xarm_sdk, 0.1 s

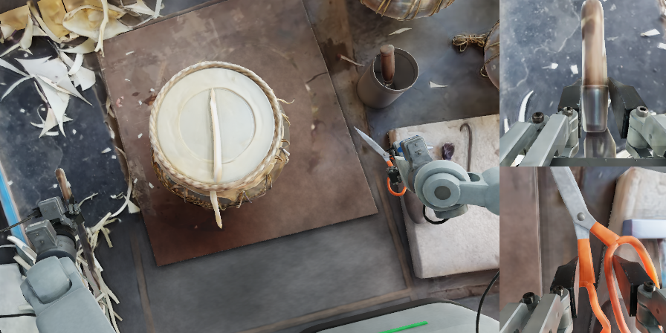R 397 -163 111, 24 -17 -96, 11 -97 20, 30. L 519 700 123, 66 15 -73, 10 -99 -12, 23. Camera 339 254 1081, 15 -4 -99, -24 -97 0
right.set_servo_cartesian([396.9, -162.6, 111.2, 168.3, -12.4, 9.1])
right.set_gripper_position(254)
left.set_servo_cartesian([519.0, 700.1, 122.5, -170.8, -42.1, -0.6])
left.set_gripper_position(189)

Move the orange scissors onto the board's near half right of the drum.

right.set_servo_cartesian([396.7, -101.9, 109.8, 172.4, -19.5, 4.1])
right.set_gripper_position(0)
left.set_servo_cartesian([559.4, 641.6, 135.2, -180.1, -40.2, 4.1])
left.set_gripper_position(0)
